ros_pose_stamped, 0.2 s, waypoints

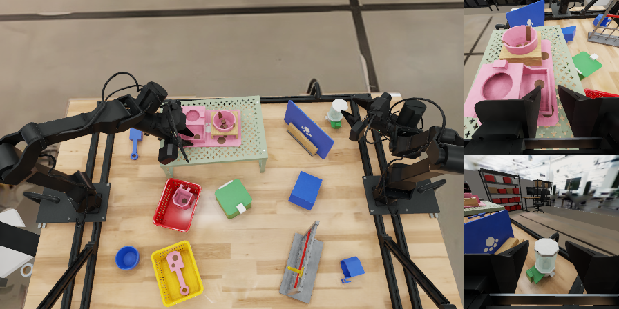R 278 -374 115, 69 69 -20, 71 -71 1, 60. L 151 136 157, 0 -71 -71, -100 1 0, 27. Camera -308 7 1020, 43 0 -90, -2 -100 -2
right_pose: {position: {x: 0.2782, y: -0.3743, z: 0.1152}, orientation: {x: -0.715, y: -0.298, z: -0.585, w: 0.240}}
right_gripper: {position: 0.0603}
left_pose: {position: {x: 0.1509, y: 0.1362, z: 0.1567}, orientation: {x: 0.650, y: -0.657, z: 0.270, w: 0.270}}
left_gripper: {position: 0.0267}

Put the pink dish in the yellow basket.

right_pose: {position: {x: 0.2781, y: -0.3742, z: 0.1151}, orientation: {x: -0.715, y: -0.298, z: -0.585, w: 0.240}}
right_gripper: {position: 0.0613}
left_pose: {position: {x: 0.1507, y: 0.1304, z: 0.1522}, orientation: {x: 0.650, y: -0.657, z: 0.269, w: 0.270}}
left_gripper: {position: 0.0000}
